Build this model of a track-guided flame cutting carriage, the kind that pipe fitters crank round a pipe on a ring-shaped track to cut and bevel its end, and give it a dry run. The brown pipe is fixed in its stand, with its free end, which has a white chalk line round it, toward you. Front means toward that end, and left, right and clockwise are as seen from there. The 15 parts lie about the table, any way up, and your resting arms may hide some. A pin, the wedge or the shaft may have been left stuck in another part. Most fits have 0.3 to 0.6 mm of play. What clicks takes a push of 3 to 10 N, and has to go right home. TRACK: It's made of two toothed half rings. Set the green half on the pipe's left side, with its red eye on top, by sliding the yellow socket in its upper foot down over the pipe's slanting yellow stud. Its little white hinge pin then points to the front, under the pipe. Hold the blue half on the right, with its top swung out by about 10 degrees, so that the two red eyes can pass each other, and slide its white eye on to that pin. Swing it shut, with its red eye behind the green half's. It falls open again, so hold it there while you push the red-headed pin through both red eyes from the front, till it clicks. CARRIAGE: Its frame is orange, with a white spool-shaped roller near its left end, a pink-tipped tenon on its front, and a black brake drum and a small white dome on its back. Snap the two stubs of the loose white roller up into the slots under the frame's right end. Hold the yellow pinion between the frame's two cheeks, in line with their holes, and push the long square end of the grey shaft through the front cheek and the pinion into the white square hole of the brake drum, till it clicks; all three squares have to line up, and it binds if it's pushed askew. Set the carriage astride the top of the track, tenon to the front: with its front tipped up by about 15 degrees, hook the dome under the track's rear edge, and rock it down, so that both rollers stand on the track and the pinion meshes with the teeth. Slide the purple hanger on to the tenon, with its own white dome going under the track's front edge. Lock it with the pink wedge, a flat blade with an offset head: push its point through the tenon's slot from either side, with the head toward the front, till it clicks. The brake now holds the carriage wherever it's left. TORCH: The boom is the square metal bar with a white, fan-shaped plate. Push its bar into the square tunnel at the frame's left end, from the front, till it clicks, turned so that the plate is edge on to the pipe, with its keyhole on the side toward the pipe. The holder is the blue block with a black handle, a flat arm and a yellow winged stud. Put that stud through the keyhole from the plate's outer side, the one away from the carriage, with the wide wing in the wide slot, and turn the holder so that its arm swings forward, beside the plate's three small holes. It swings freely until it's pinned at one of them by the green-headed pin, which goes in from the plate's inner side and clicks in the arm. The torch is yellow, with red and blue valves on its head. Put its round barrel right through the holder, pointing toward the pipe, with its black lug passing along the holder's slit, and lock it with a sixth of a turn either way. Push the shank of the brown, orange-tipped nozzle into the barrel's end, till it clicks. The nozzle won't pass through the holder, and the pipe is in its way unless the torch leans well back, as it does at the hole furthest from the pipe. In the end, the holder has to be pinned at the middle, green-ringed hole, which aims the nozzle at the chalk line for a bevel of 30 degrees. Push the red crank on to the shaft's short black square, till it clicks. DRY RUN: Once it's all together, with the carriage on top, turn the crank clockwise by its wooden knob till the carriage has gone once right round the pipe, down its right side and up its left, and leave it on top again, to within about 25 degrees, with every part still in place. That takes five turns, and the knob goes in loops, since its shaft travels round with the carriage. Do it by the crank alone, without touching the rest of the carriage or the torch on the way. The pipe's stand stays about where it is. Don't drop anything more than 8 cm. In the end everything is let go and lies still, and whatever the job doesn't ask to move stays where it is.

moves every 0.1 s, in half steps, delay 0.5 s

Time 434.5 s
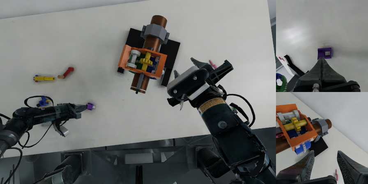C588 R533602272483565574574459554050 L438666238561579508422558523000

hold
L500500500500500500540
L500500500500500500540
L500500500500500500528
L500500500500500500508
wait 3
L493490499
L486482497
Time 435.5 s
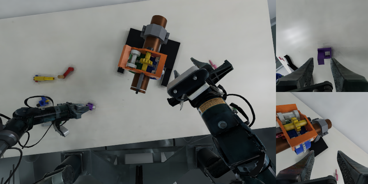C588 R533602272483565574574459554050 L438666238561579508422558523039

L480474497
L476466496
L475464500
L475462500
L480478500
L487492501
L492498503
L492496503
